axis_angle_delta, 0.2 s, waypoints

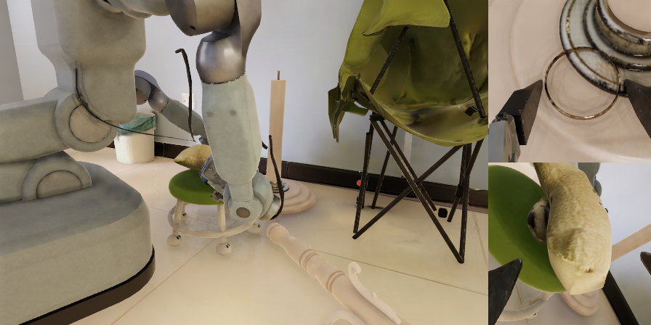R 235 -256 284, 50 85 -17, 56 -17 81, 100. L 681 97 50, 56 -37 -74, -56 -83 -1, 70. Camera -324 -976 591, 62 72 -29, 76 -65 1

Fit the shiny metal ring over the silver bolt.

right position: 0.0 0.0 0.0; rotation: 0.99 0.08 0.15 0.1; gripper: 10.1
left position: 0.0 0.1 -0.1; rotation: 0.30 0.71 0.63 0.1; gripper: 6.4
